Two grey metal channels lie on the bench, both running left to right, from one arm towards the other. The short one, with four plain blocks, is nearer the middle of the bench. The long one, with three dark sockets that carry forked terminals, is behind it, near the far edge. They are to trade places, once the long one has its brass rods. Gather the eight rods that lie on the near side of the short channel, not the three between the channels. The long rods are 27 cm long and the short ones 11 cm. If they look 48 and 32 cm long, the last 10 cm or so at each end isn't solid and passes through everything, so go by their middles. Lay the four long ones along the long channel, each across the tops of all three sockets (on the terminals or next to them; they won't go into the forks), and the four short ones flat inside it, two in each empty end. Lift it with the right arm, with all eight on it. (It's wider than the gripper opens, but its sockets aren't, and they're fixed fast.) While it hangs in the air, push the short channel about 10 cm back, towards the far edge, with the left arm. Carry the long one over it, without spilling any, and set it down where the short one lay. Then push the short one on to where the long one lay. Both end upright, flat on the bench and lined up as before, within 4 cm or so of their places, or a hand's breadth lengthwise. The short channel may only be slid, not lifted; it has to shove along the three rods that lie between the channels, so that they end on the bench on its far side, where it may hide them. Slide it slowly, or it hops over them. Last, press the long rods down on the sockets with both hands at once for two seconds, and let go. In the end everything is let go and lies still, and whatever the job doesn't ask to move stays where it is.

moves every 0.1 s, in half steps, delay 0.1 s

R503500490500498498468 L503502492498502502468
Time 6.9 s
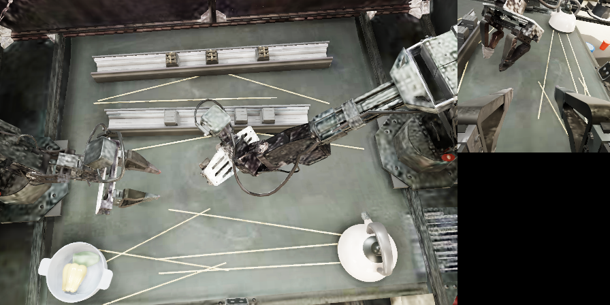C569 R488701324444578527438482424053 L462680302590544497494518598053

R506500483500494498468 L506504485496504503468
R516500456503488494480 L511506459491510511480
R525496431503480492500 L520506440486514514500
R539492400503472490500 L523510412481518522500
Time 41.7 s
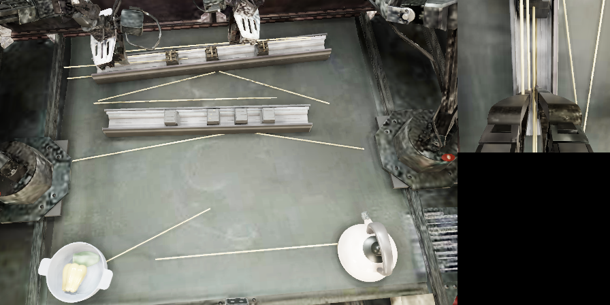C569 R499694402463593494514499401001 L432699388526596502489501599002

R496488501 L498516504
R496484501 L497506506
R496484503 L498498504
R496482503 L498496504
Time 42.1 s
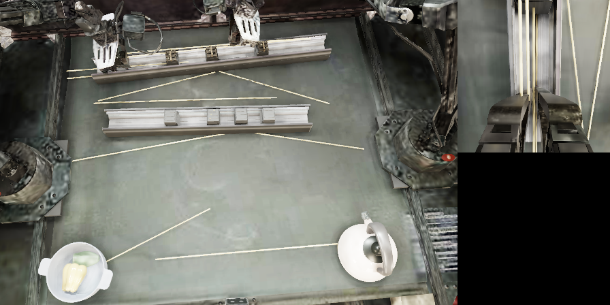C569 R499695402463593494514499401001 L432702388526596502488501599002

R494480501 L498496504
R494480503 L497496506
R496482503 L498496504
R496482501 L498498502
R494482501
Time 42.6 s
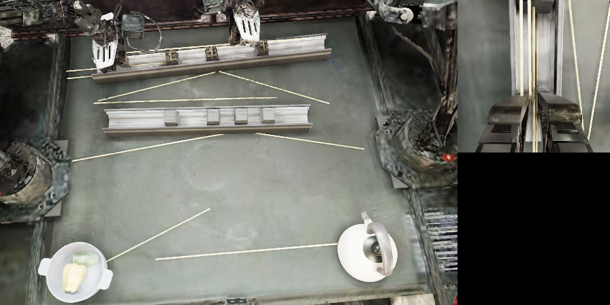C569 R499695402463593494513500401001 L431702389527596503488501599002

R496486500
R496490501
R498492500
hold
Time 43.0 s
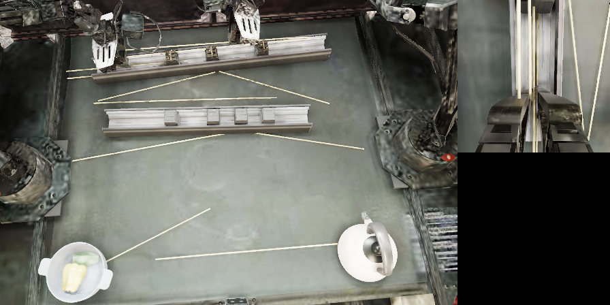C569 R499693402462592495514500401001 L431702388527596502488501599002

L502496502
hold
hold
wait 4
R500498502500500500514 L500498500500500500514
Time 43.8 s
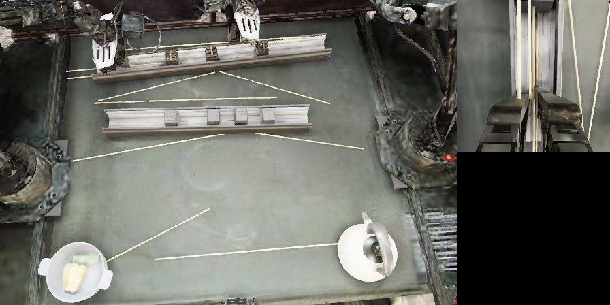C569 R499693402462592495514500401001 L431702388527596502488501599002

R500500502500500498513 L500500502500500500508
R500500502500500498509 L500498502500500500505
hold
hold
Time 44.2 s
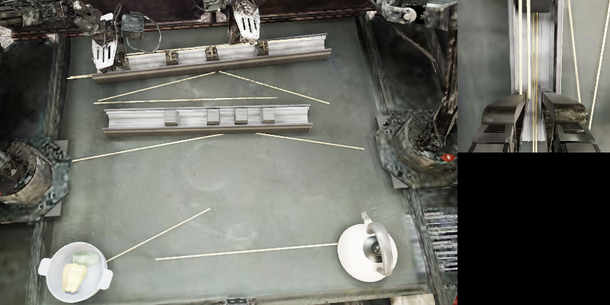C569 R499693402462592495514500401013 L431702388527596502488501599009

R500504500 L501498504
R500504500
R500496500 L502486502
R500486500 L500472504
R507480493 L502440500
R512474487500502500500 L502414498
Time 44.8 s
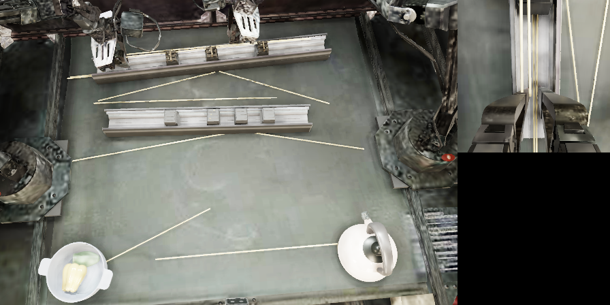C569 R499692402463593495514500401013 L431699388526596502488501599009

R528474467500504500500 L517414476
R545484449498506498500 L532428454
R561494429499508496508 L559460415500504498513
R571498416500510496508 L579484385500506496513
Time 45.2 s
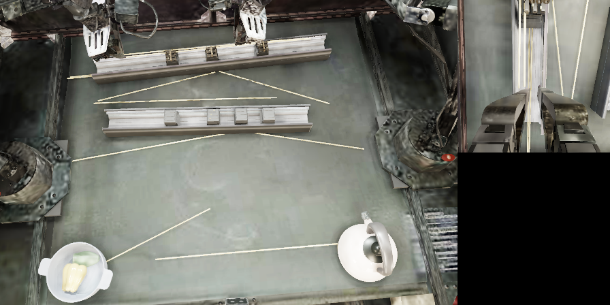C569 R505687395463593496509500400016 L435684383527596504485500599014

R582504407501510494505 L588502362500506496508
R584504408501510494500 L586510355498506498500
R586512406499510494500 L584510357500506498500
R588516406499510494500 L582514355500506500500
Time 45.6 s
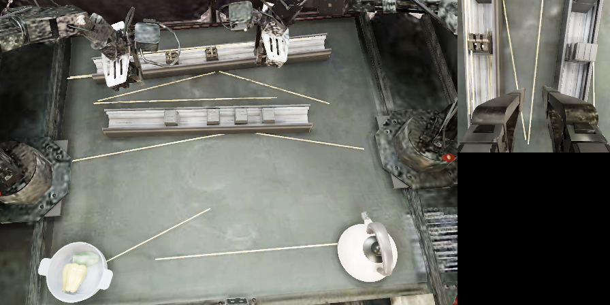C569 R517686381465594499503500400021 L449683363530595504486500599021

R588514406499510492500 L582516357
R588514406499510492500 L580518357500508500500
R588518406499510492500 L578524358500508500500
R588518408499508492500 L579530363500506500500
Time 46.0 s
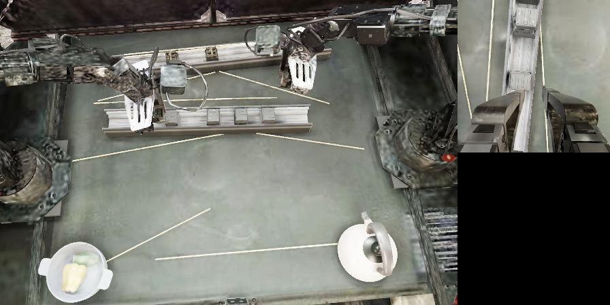C569 R531685365467594501495500400021 L464683339533594503487501599021

R588520408499508490500 L585532363502506498500
R590522410499508490500 L590530362502508498500
R580530421499506490500 L588532362502508498500
R571536432499504490500 L585532363504508499500
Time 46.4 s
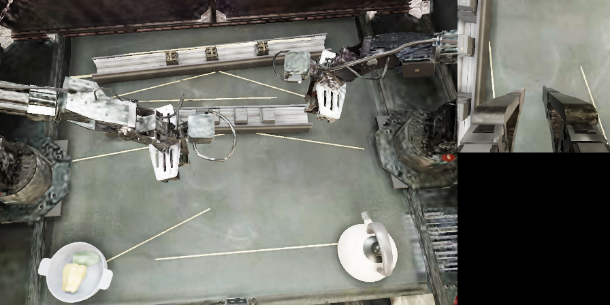C569 R545685349468595503488499401021 L479687315534594502488502599021

R554558452499504490500 L586532361504508499500
R540576467501502490500 L588530362504506497500
R524594485501500492500 L586532361502506498500
R517604494501498492500 L583534363502506498500
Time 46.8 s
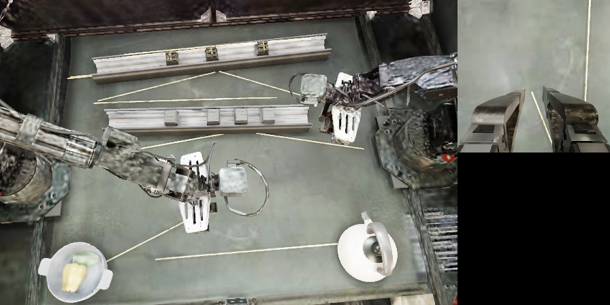C569 R552692341469595504485499401021 L494691292536593502489502599021

R512594501501498492500 L568550388502506498500
R514580502501498492500 L556560408504504497500
R516562502501498492500 L533566446
R516552500499500490500 L516564470
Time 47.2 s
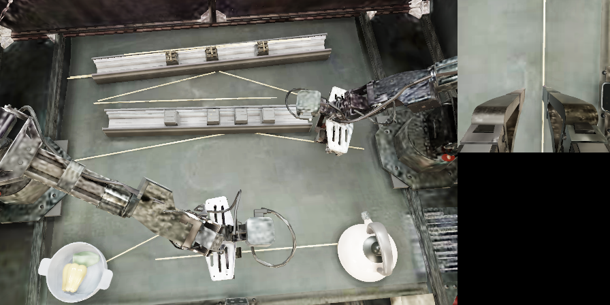C569 R552704340470595504486500401021 L505699274537593503490501600021

R516542500499500490500 L505550489
R518536500499500492500 L503538492
R520532500501500492500 L499526496
R518528500501500492500 L497520496
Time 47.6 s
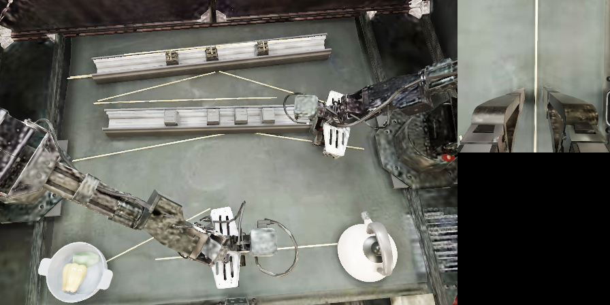C569 R552708340470595504485499401021 L507706272538592503491501600021

R518524500501500492500 L494516497
R518522500499498492500 L494514497
R520520500499498492500 L492512497
R520520500499500492500 L492514497
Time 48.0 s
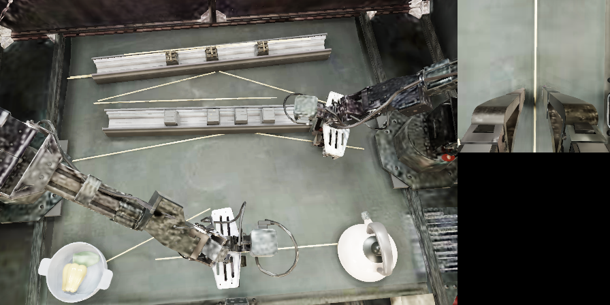C569 R552708340470595504485500401021 L507707271539592503491501600021

R520520502501500492500 L492512497
R516516502501500492500 L492510499
R508510501 L494508497
R506506501 L496504498
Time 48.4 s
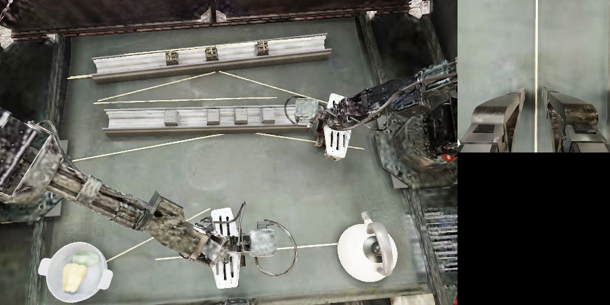C569 R554711340473596504486500401021 L507708272538592503491500600021

L496504498
L496506498
R504504500 L496506498
L496504498
L496504498
L496504498
R504502500 L496506500
L496504498
hold
L496504498
R502502500500500500495 L498502498500502502495
R500502500500500500495 L500502502500502502495
R498500500500500500481 L500502500500502502481
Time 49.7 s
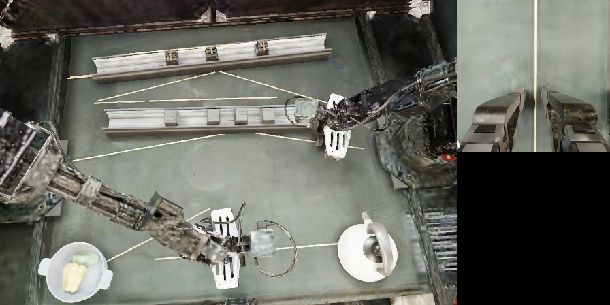C569 R554711340473596504486500401018 L507708271539592503491501600019

R498500498500500500483 L500500504500500502483
R500502498500500500494 L499502508502500502494
L501500510
L501500510
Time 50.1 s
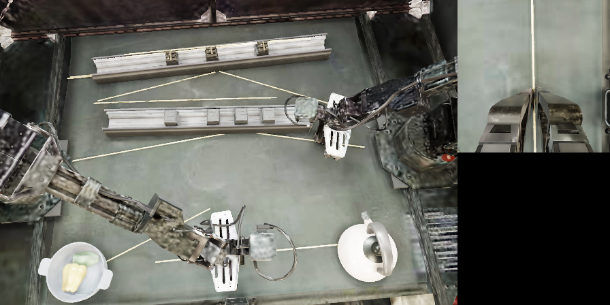C569 R554711341473596504485500401001 L507708270539592502493501600002

L502500512
R500494498 L501490510
R498486500 L501476510
R500468498 L500448518
R496448500 L499418524
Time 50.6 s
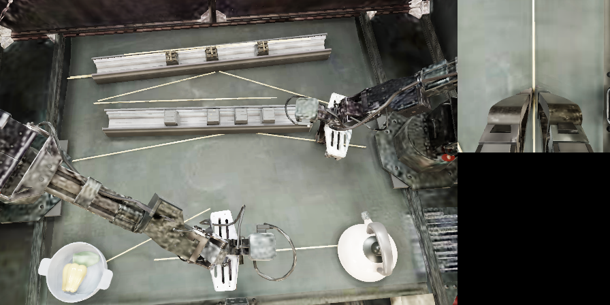C569 R555710341475597504485501401001 L506707271536593503493500600002

R490422499 L498406562497496494499
R488406499 L496404596495496489499
R487404504 L487422635497494490499
R491410509 L481436657497494492499
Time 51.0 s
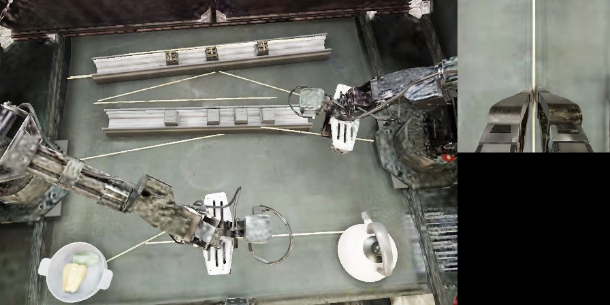C569 R556699341475597504485501401001 L502698280535594503494499600002

R490428529500496504500 L476442658497496492499
R490446549500496504500 L477446656497496492499
R491466573499496506500 L475448656499494490499
R491478590499494506500 L473450654499494492499
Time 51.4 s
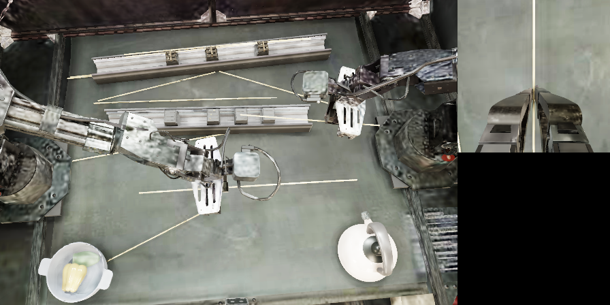C569 R556689346475597503490501400001 L497692307536593503493500600002

R491484604500492504500 L473452656499494492499
R492488610500492504500 L473454656499494492499
R492488614500492504500 L471460656499494492499
R494490616500494504500 L468466657499494492499
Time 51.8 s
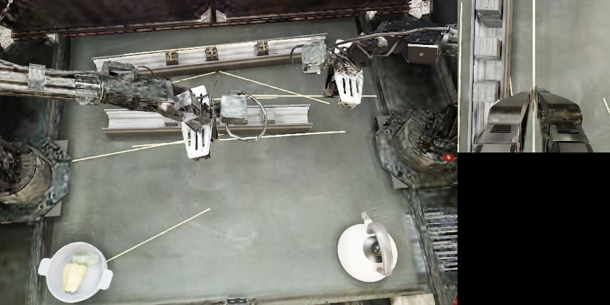C569 R556689363475597500498500400001 L491688333537593503493500600002

R492488618501492504500 L470466658499494492499
R493488618501490504500 L474464660499494490499
R493488618501490504500 L476468662499494490499
R495488620501490504500 L474476662501494492499
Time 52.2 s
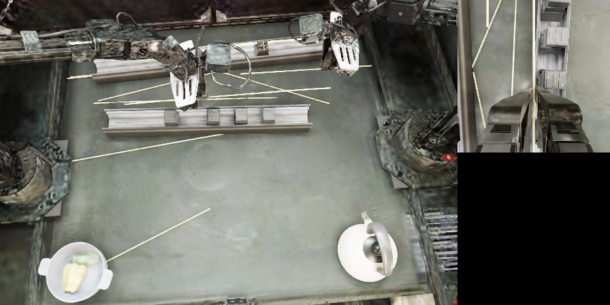C569 R556689382475597498506499400001 L485685359538592503492500600002

R496490612501492504500 L474476660501494494499
R497490604503492504500 L474478658501496494499
R496504582504494502500 L479478634501496494499
R494516566504496502500 L482480615503496494499
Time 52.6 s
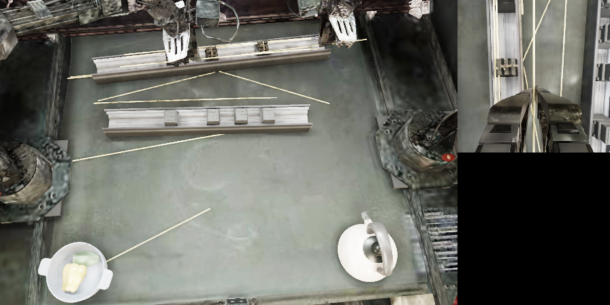C569 R556691400476597496512499401001 L479684385538592502491501600002

R493526541 L492488578503498494499
R494530530503500504500 L500496550503498494499
R494528519503500504500 L505506529
R497526512 L506512519
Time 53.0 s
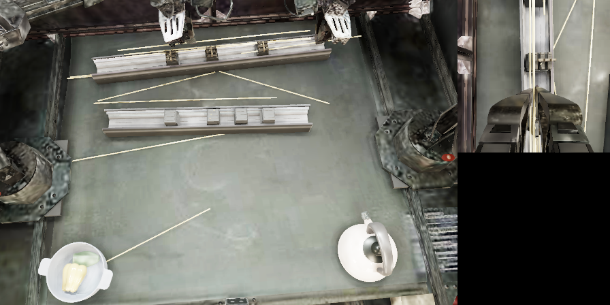C569 R556698405476597495514499401001 L476686396538592502490502599002

R497522508 L506508517504498497499
R497524506 L502508514502498500499
R497518506 L501504510
R499512506 L501500510
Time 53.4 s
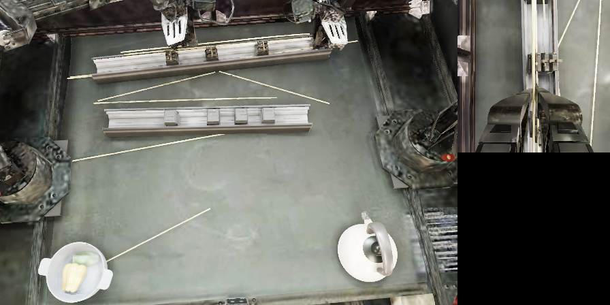C569 R555704406476597495514499401001 L477690397538593502490502599002

R499502506 L505492511
R499494506 L503490510
R497490506 L503488510
R497490506 L503486510
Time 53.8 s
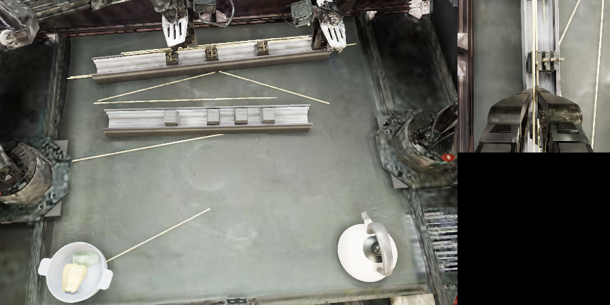C569 R555706406475597495514499401001 L477691397537593502490502599002

R499490506 L503486510
R499490506 L503486510
R500490504 L503488508
R498492502 L503488508
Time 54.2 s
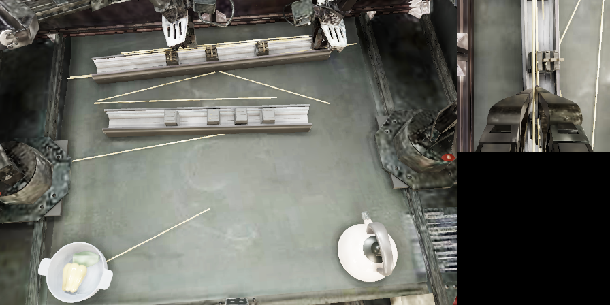C569 R555706406475597496514499401001 L477691397538593502490502599002

R498494502 L503488508
R498496500 L501490508
L501492504
L500494502
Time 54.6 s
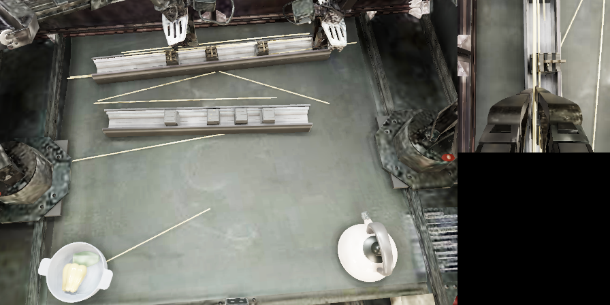C569 R555705407474597496514500401001 L477691398538592503489501599002

L502494502
L500494500
hold
hold
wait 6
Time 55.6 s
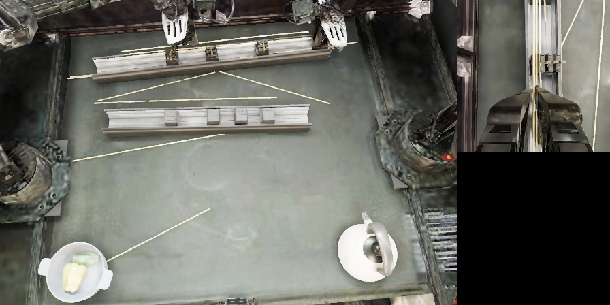C569 R555705407474597496514500401001 L477690398539592503489501599002

hold
R500502500500500500514 L500502498500500502514
R500502500500500500509 L500502500500500502512
R498500502500500500505 L500500500500500500509
hold
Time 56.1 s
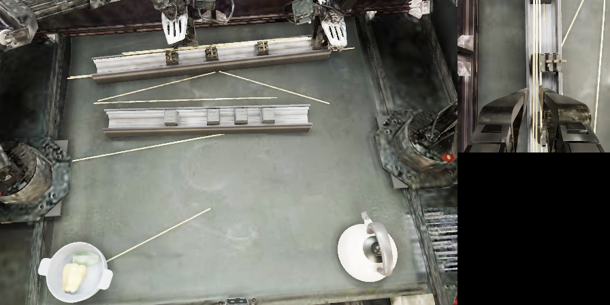C569 R555705407474597496514500401010 L477690398538592503489501599013

hold
hold
hold
R502496500 L500502500500498502519
R502490498 L500506496500498502519
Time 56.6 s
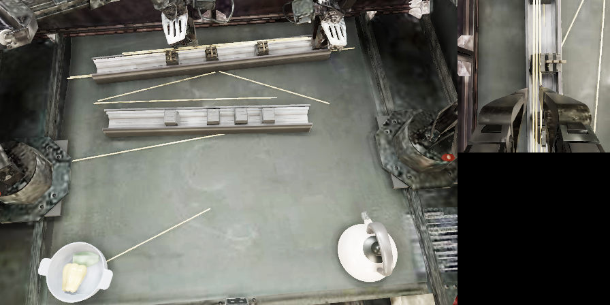C569 R555705407474597496514500401009 L477690398538592503489501599017

R502478500 L501510494501498504511
R500464500 L501514492
R500456502 L502520484
R498454500 L498528484498500504500
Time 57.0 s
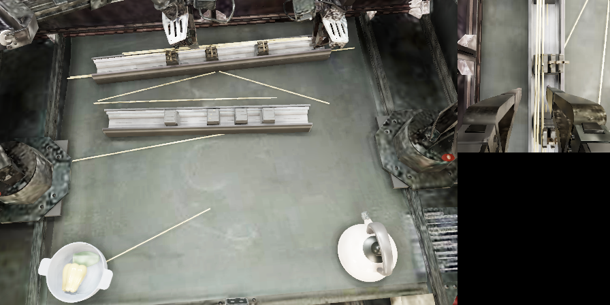C569 R555701407475597496514499401009 L477690399538592505487499599031

R500452500 L498528480
R500452500 L498528480
R500454500 L496526479
R500456500 L496520479
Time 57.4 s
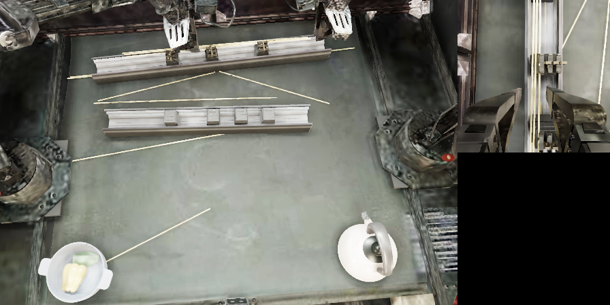C569 R555693406475597496514499401009 L477692397538592506487499599031

R500464502 L498516480
R500474500 L498512484
R500486500 L498512484
R500490502 L498508486
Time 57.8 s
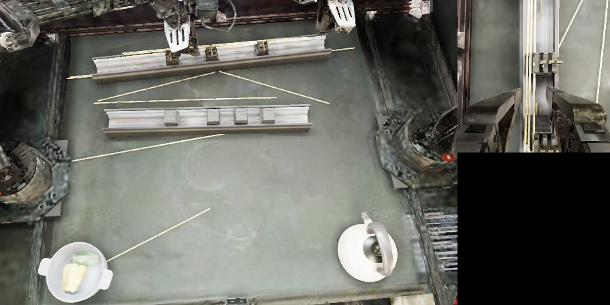C569 R555688406475597496515499401009 L478694396537593505487500599031

R500496502 L496508485
R500494502 L498506488
R500496502 L497506490
R500496502 L498508488
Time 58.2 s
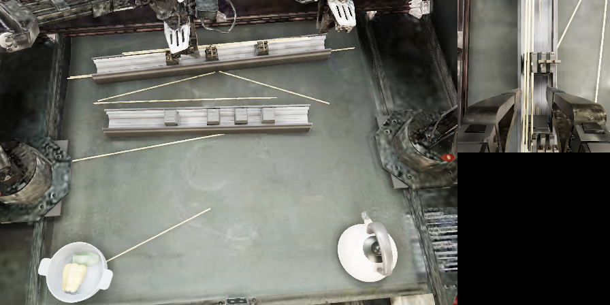C569 R555688406475597496515499401009 L478694395537593505487500599031

L497506490
L497506492
L500504496
L499504496
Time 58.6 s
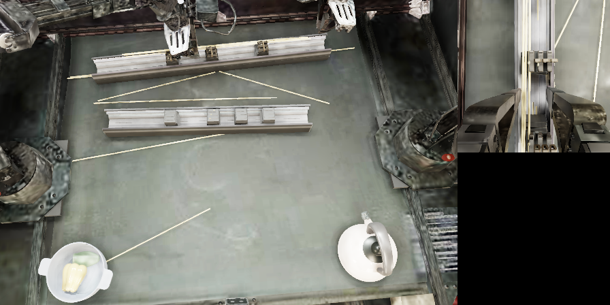C569 R555687407474597496514500401009 L477694394537593505487500599031

hold
hold
hold
hold
R493498491500500502513 L500492500500500500507
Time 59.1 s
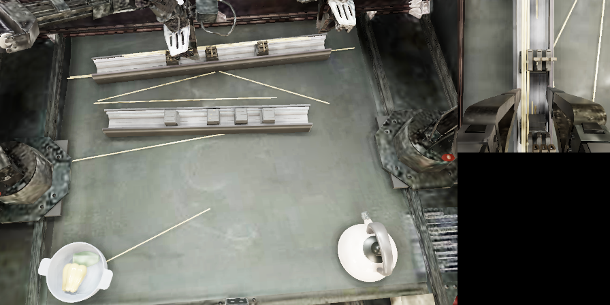C569 R555687407474597496514500401009 L477695394536593504487500599031

R486498482502498502513 L502484502500500500507
R466502451500496502508 L500466504500500500505
R445506425498492502500 L501452504
R421508391496488501500 L495444495
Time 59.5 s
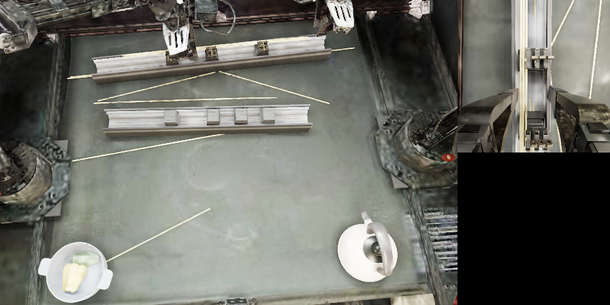C569 R552686403473596497514501401021 L477692393535593503487502599038

R411510376496488501500 L488448484
R408510366498486502500 L471464458502498498483
R408510366498486502500 L456484434500498500483
R410510366498486502500 L446498413500498500490
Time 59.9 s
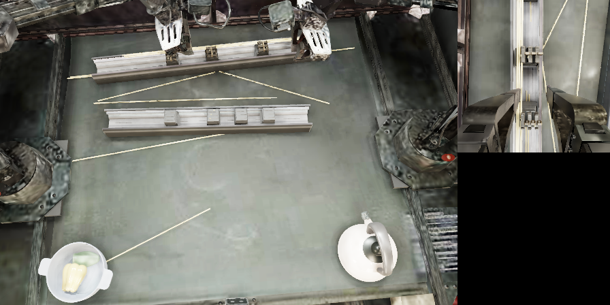C569 R536686384472596495519500402021 L473684389537593505486500599028

R408510368498486502500 L439504406
R407510370498486502500 L438508400500496500500
R403512371500486502500 L436510399
R403512371500486502500 L436512399500496502500
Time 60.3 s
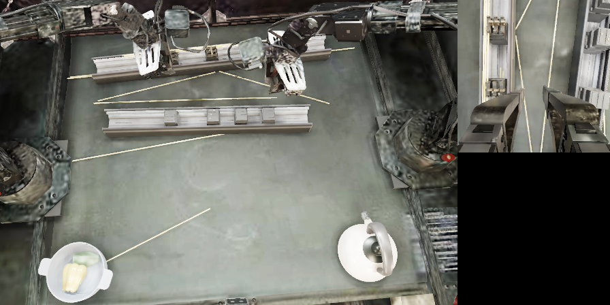C569 R520687361471595492525499403021 L463683372538592506485500599022

R403512371500486504500 L434514399
R403516371500486504500 L434514401498496502500
R403518371500486504500 L432516399
R403524369500486502500 L434518401
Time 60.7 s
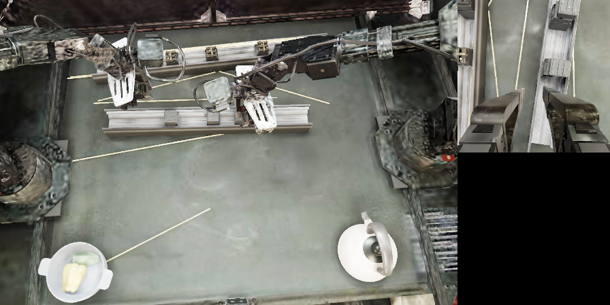C569 R503688340469594489531499405021 L452682354539592507482499598022

R403526371500486502500 L434520401498498504500
R405528371502486502500 L440526412
R407528370500486504500 L447532423499500506500
R408528368500486504500 L460554447499500508500
